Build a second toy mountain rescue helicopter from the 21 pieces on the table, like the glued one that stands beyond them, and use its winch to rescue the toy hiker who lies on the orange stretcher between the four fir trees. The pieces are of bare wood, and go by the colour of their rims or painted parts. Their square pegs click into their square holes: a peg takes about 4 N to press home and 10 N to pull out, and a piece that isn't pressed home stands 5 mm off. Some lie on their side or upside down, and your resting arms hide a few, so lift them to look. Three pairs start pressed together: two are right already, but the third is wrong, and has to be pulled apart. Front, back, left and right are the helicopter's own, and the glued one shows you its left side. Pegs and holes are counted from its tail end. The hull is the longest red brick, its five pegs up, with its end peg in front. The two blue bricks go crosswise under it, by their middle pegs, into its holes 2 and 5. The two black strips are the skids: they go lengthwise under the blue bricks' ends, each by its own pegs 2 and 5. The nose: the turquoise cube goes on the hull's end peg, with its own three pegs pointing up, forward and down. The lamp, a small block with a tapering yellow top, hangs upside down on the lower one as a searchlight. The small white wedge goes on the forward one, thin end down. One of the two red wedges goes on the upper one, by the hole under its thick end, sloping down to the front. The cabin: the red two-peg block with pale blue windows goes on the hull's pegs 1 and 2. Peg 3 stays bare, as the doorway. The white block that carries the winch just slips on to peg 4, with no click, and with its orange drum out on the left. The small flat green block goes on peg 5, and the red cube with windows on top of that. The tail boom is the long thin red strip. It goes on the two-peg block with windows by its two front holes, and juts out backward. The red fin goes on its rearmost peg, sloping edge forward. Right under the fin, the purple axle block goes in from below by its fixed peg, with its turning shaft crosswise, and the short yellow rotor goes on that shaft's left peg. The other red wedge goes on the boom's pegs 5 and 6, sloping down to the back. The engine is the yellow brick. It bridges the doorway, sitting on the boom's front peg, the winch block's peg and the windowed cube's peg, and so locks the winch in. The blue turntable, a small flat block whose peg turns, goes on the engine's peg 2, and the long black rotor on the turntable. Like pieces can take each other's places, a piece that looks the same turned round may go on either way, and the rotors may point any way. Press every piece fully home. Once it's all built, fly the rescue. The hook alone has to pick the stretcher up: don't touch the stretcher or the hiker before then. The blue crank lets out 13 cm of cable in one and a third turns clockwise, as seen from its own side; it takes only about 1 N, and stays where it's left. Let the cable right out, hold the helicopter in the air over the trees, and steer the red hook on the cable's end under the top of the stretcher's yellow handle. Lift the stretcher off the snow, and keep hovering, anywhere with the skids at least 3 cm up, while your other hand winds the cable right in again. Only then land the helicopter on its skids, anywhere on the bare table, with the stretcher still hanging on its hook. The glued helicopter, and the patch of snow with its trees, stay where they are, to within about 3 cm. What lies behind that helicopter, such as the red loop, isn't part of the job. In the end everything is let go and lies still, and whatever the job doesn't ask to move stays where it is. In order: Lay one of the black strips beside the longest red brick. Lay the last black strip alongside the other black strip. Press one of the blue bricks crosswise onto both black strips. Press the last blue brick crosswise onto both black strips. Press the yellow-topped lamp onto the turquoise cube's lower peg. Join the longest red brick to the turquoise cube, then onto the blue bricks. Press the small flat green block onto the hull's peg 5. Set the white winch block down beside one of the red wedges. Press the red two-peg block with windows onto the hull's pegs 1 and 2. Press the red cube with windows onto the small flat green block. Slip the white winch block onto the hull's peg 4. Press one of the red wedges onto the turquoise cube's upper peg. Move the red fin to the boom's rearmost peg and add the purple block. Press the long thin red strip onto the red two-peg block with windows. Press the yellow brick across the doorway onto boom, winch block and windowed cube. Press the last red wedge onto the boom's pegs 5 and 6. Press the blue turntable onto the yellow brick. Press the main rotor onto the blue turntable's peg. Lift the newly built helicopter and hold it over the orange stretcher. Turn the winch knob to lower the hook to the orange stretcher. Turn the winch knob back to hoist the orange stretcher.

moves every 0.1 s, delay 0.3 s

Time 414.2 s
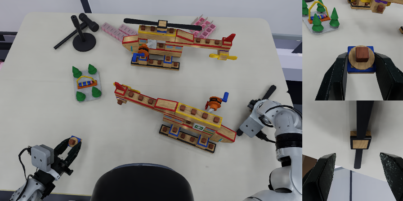C565 R596664316534587536427501568055e577615256 L450650288546529584589483457031e420598239

L539483507505522500490
L539482507505522500490
L539484507506522500490
L539484507506522501490
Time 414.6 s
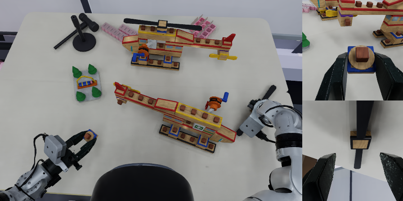C565 R596664316534587536427501568055e577615256 L463644290568523570573486433031e421597240

L539486508506521502490
L539486508506521503490
L540488508507521504490
L541488508507521506490
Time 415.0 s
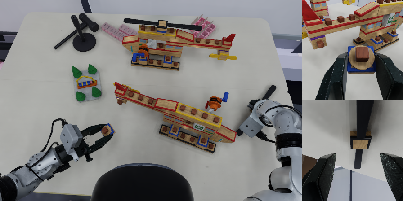C565 R596664316534587536427501568055e577615256 L476638292584519551553493415031e421599243

L526492506505514505490
L525492507504513505490
L530490508504515505490
L528489507504513504490
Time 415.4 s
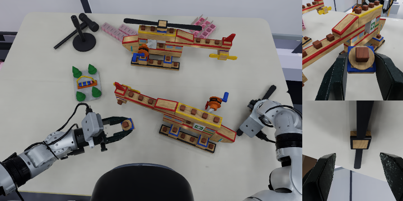C565 R596664316534587536427501568055e577615256 L490634294593520530530501405031e421606249

L527491508503512506490
L530489509503514506490
L530487508503513504490
L528491508501512506490
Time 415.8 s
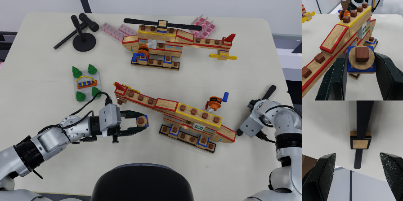C565 R596664316534587536427501568055e577615256 L500633296596525515514506401031e425610257

L531489509501513507490
L530488508501513506490
L529489510499512507490
L531488509499513507490
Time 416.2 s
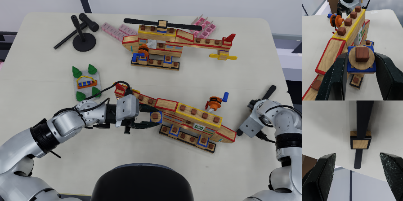C565 R596664316534587536427501568055e577615256 L511630298595531499496509400031e432611268

L529486509499511506490
L524489509499509506490
L522490508499508506490
L522490506499508505490
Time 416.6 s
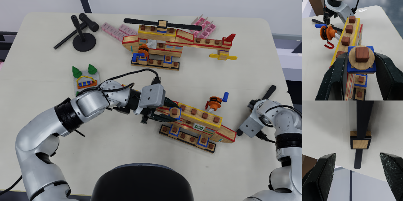C565 R596664316534587536427501568055e577615256 L522628299590540483478507403031e444609278

L517490506499506504490
L514489505499505502490
L511492503500503501490
L509495502501503500490
